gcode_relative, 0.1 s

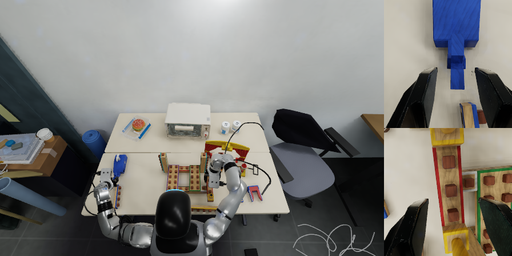R 255 -157 121, -24 10 -97, 11 99 8, 48. L 314 389 58, 70 2 -71, 2 -100 0, 37. Camera -111 -44 1030, 63 -2 -78, -2 -100 1

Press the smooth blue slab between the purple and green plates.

T1 G91 G1 X0.0 Y-1.5 Z2.4 A5.3 B-0.1 C-5.0 S48.5
